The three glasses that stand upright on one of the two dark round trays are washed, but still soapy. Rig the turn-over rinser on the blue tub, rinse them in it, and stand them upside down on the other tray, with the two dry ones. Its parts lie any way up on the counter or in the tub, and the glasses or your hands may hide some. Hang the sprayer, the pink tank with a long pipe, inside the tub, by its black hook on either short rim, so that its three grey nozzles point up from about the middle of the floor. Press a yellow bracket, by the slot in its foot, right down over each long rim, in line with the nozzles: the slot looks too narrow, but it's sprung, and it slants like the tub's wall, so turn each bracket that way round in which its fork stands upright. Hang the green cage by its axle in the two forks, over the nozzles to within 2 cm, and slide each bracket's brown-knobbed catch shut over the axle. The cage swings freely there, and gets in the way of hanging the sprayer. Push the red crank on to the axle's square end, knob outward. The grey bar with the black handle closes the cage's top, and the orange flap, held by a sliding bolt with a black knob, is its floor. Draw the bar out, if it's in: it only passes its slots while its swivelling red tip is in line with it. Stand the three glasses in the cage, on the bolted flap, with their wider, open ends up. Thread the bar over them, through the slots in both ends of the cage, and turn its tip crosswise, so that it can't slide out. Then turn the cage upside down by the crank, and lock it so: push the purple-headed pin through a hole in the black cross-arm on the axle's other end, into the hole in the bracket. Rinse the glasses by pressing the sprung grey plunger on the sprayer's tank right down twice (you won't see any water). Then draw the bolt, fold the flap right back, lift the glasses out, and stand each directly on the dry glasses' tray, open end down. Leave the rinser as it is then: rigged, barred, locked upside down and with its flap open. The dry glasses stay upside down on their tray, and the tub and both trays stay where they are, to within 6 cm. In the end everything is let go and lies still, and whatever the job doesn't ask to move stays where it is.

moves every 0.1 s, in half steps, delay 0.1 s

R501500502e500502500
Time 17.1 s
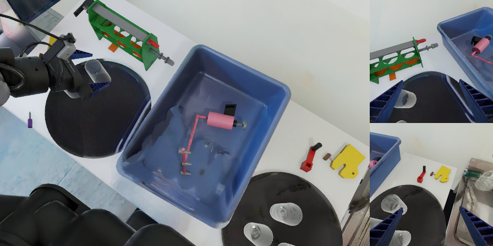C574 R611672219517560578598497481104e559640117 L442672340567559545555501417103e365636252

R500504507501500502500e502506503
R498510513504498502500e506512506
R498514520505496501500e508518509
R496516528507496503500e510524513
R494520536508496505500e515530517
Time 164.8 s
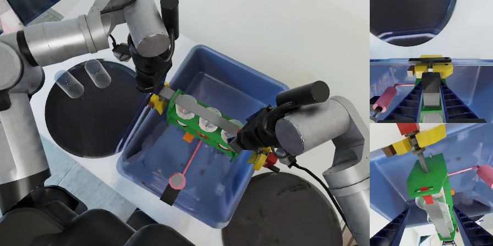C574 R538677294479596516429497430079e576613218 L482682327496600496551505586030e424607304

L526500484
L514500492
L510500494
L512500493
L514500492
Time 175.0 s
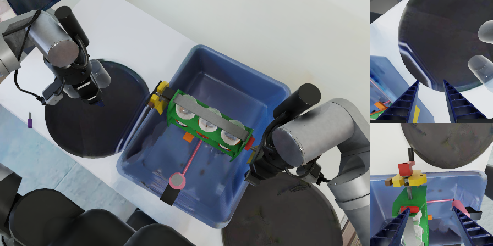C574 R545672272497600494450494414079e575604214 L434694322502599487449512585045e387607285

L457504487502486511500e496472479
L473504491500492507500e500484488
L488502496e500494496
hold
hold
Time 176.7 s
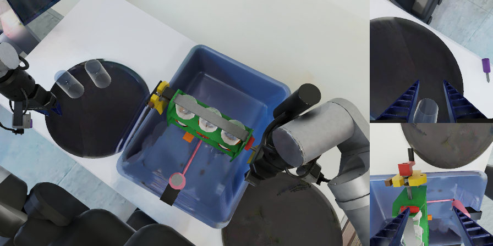C574 R545672272497600494450494414079e575604214 L386717318513597479401514500045e385604282

L354508498507460524500e498506501
L406502496505478516500e498504501
L462500500502492508500e500502500
L493500500
hold
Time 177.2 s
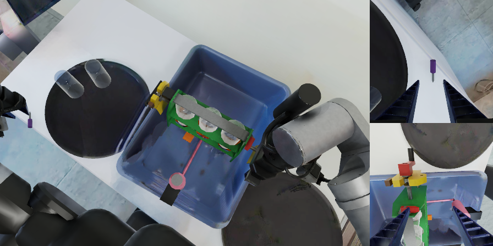C574 R545672272497600494450494414079e575604214 L361718319504599486403500475045e384606282

hold
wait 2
L495520496
L493538493497502499500
L495544489
L499536494
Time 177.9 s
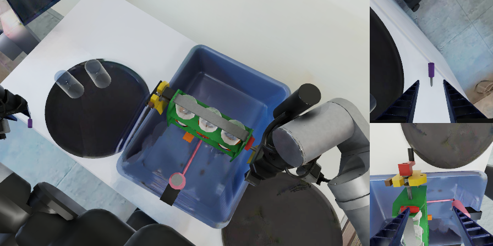C574 R545672272497600494450494414079e575604214 L360723317504599485403500475045e383609283

L501530497
L502518499
L500514500
L500516500
L502516499
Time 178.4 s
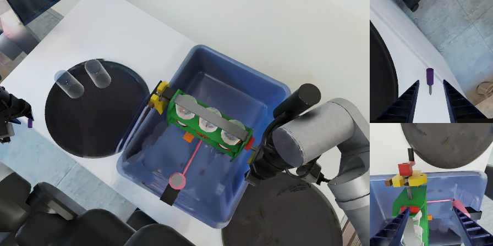C574 R545672272497600494450494414079e575604214 L360730316504599484403500476045e382614283

L502512499
L502512499
L502512499
L502512499
L500510500
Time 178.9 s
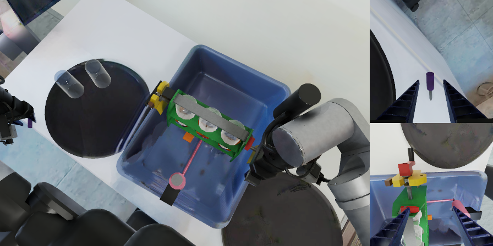C574 R545672272497600494450494414079e575604214 L360732316504599484403500476045e382615284

L503506501499500498460
L501502502500500500460
L502500503502500499470
L504500502502500499486
L500500500500500500486
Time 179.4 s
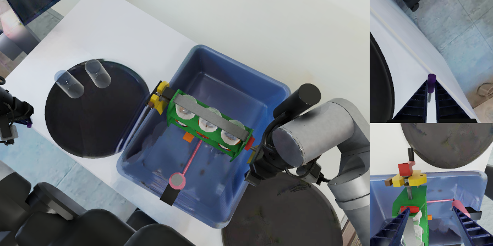C574 R545672272497600494450494414079e575604214 L360733316504599485403500475014e382616284

L500500500500500500486
hold
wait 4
L502476499
L502450499
L500456500
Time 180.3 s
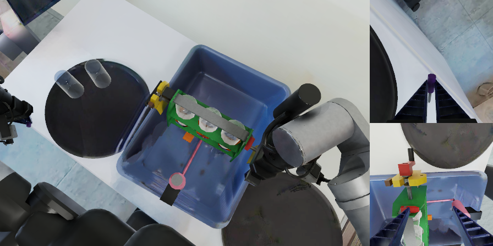C574 R545672272497600494450494414079e575604214 L361730316504599485403501475014e382614283

L502478496
L521464499500508500490
L536438509501514502490
L552422515503518501490
L563416515503518498490
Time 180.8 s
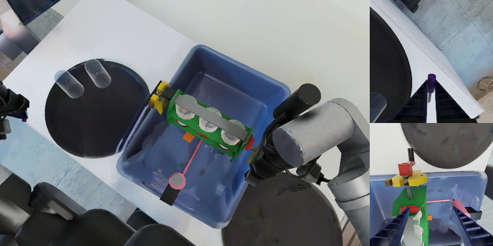C574 R545672272497600494450494414079e575604214 L366717318502599486402499482014e386602282

L552430513503516501490
L541446510503512501490
L523472503502506499490
L507492500
hold
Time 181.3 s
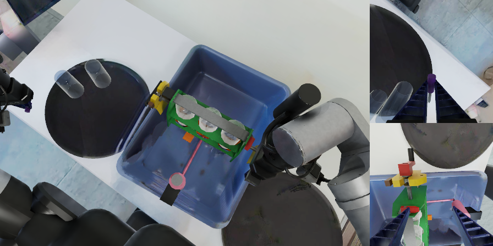C574 R545672272497600494450494414079e575604214 L376703320501599488400500492014e391590278

hold
hold
L500496504500504500490e501500502
L511492519505516501490e505496501
L525486541511530503490e514490503
L543480556514544503490e523486507
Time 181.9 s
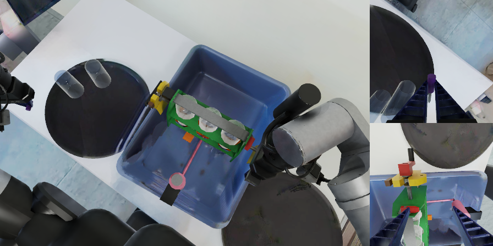C574 R545672272497600494450494414079e575604214 L377702323499600491400499501014e393589278

L559476570516556504490e530482510
L577472577518566506490e535480511
L596472577520576509490e541478513
L619474575521584508490e546478514
L638478566519588507490e550482516
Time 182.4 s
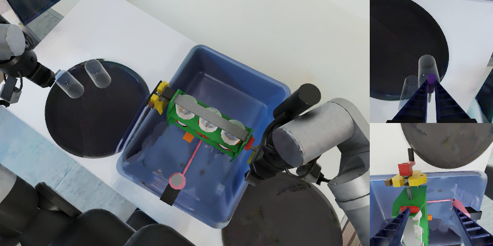C574 R545672272497600494450494414079e575604214 L397695342494599511419489558014e401585281

L651484551518590510490e554486519
L662492535515592509490e556490519
L668502515514590508490e555496521
L663508499513584506490e552498520
L654514479509576504490e548502517
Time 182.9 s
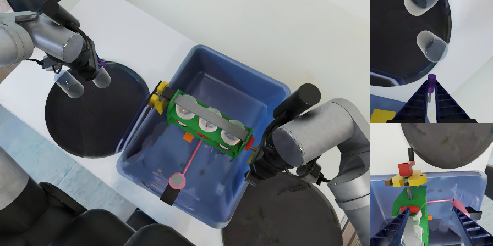C574 R545672272497600494450494414079e575604214 L438692353503596529490471595014e415582285

L637514471508566502490e543504516
L613514466505556501490e534506514
L583512471503540501490e525506510
L547508481503522501490e516504507
L518504491500510500490e507502503
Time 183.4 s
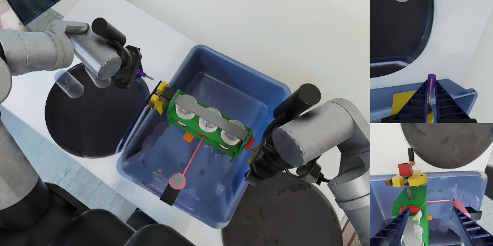C574 R545672272497600494450494414079e575604214 L468695346517594530539465585014e424582289

L504502495
hold
hold
hold
R509486499501500502490
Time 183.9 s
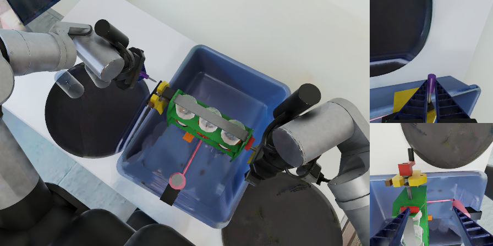C574 R545672272497600494450494414079e576604213 L468695346518594529540466585014e425582289

R521472499503500505490
R529456501505502509480
R532450499506502510485
R529454501508502509483
R523462500505502509489
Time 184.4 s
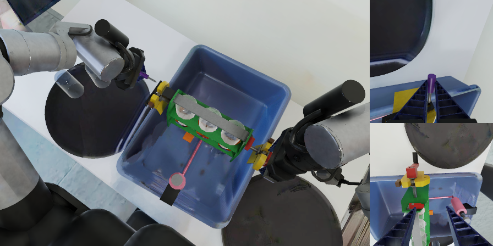C574 R553663271490600499450494414051e578603209 L468695346518594529540466585014e425582289

R510478501502502503494
R502492503
hold
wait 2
R499506503500498504500e503506501
R504524507502498511500e512524497
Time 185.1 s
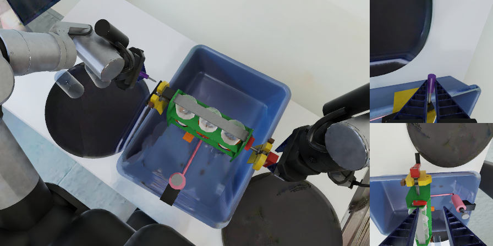C574 R554660271488599500450494414045e579603208 L468695346518594529540466585014e425582289

R513546513504498518500e522546494
R524566516508496525500e529564487
R534582514511500529500e533576477
R545596508512504528500e533584470
R554604500514506527500e528588462
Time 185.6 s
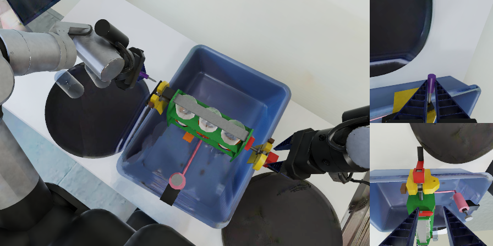C574 R561678275467594507455491411045e585618204 L468695346518594529540466585014e425582289

R558606491514508522500e523584458
R559602481512512516500e517576455
R553588475510512513500e512562455
R544570476508510509500e506546464
R527542483505506504500e503526477
